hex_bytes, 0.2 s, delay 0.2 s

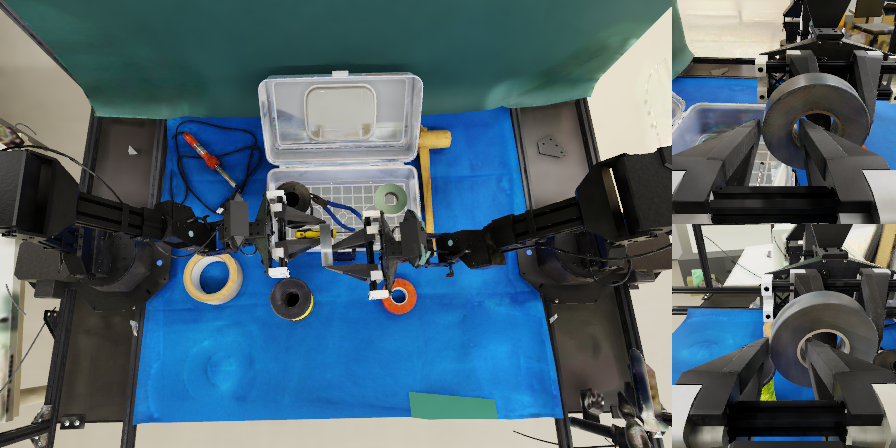R -13 717 138, -100 1 -7, -7 0 100, 24. L -34 717 187, 100 0 7, 7 -1 -100, 24. Camera 890, -1 96 27, 100 1 0

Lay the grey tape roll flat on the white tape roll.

80B7F67FF800800800FFF80A7FD7FF80080080061A
